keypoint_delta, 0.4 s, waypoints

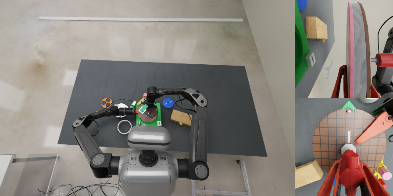R 4 964 295, -13 98 -13, -73 0 68, 22. L -35 1042 288, 100 0 -4, 0 -100 -1, 12. Camera 1225, 0 93 37, 100 0 0

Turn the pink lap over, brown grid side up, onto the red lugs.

R501503500481500515513500486 L500500500500512501500489501
